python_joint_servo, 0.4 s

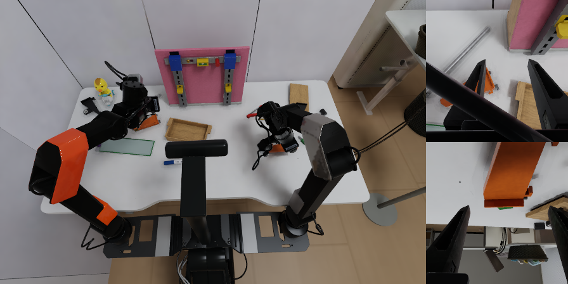R joints 19 97 -64 52 -31 -89, 261 -337 56, 18 -47 -87, 96 29 4, 77. L joints -29 92 -69 5 22 -15, 399 182 191, 85 -7 -51, -5 -100 5, 42. Camera -147 -32 806, 49 -1 -87, -5 -100 -1
right.servo_j([0.329, 1.700, -1.116, 0.903, -0.550, -1.559])
right.gripper.move(0.077)
left.servo_j([-0.510, 1.613, -1.198, 0.091, 0.385, -0.265])
left.gripper.move(0.042)

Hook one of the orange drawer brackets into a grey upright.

right.servo_j([0.255, 1.748, -1.042, 0.772, -0.553, -1.634])
left.gripper.move(0.043)
